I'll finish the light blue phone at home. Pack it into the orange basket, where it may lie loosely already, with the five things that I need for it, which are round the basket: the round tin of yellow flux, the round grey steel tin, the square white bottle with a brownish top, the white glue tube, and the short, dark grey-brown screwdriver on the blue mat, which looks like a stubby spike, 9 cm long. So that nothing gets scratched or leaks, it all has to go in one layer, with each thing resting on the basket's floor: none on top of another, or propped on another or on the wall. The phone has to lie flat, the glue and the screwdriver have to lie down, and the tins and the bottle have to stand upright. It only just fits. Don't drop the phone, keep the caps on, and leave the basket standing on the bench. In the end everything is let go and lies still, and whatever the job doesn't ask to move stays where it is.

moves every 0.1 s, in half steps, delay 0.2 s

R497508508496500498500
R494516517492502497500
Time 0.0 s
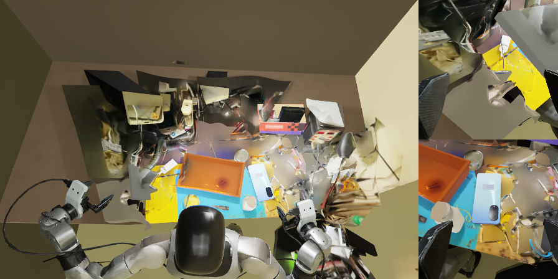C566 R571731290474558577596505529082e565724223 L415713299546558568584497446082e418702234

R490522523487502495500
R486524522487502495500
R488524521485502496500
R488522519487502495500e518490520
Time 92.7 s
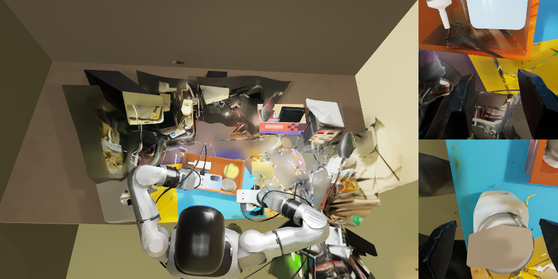C566 R542764295473596500506502600075e577692267 L473756319482594529475524406035e454682301

R500504500 L487502469
L486502467
R500502502 L484502463
L484502461e495492494
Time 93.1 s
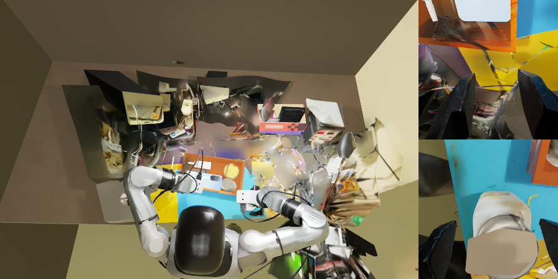C566 R542766295473596500506502600075e577692267 L470755315482594530475525407035e451682300

L484502463e495488494
L486504467
R500502500500500500460 L494504479
R500502500500500500460 L499502488
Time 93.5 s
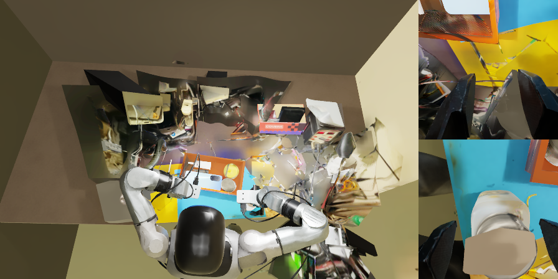C566 R542766295474596500506502600075e577692267 L467755311482594531474526407035e449681299

R500500500500500500473 L501500494
R500500498500500500490 L501500494
R500500498500500500490 L501500494
R500500500500500500490 L501500494
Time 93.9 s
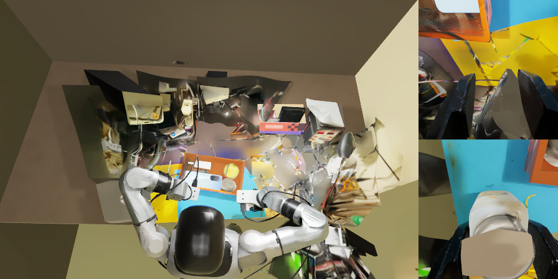C566 R542766296474596501506501600045e577693267 L466755309482594530475525406035e448681298

R500488498 L502500496
R500476498
R500466500
R496462502
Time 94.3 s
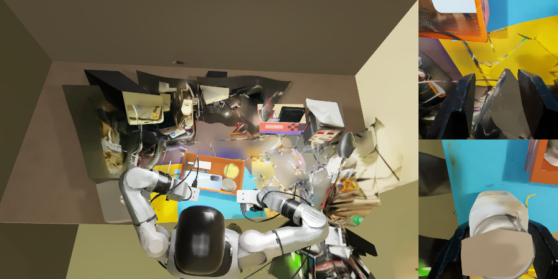C566 R542766296474597501506501600045e577692267 L466755308482594529474524406035e448681298

R494472501
R494472501
R494468501
R496462502
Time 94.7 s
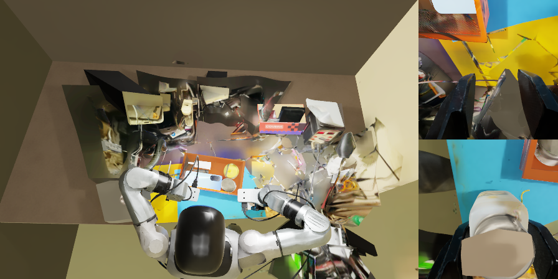C566 R543760296475597501506501600045e577689264 L466755308482594529474524406035e448681298

R494462501
R494462501 Le508492499
R494462503 Le508492499
R494464503 L498502498
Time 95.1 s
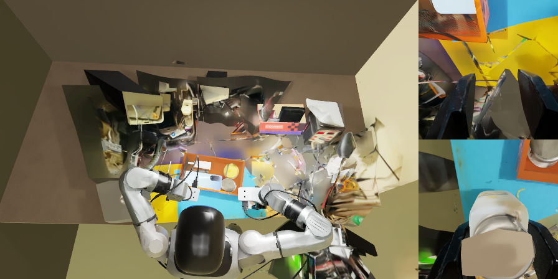C566 R543755296475597501506501600045e577687263 L466755308482594529474524406035e449681298

R489472511 L496504496
R482480518500504502490
R476486525
R479486528
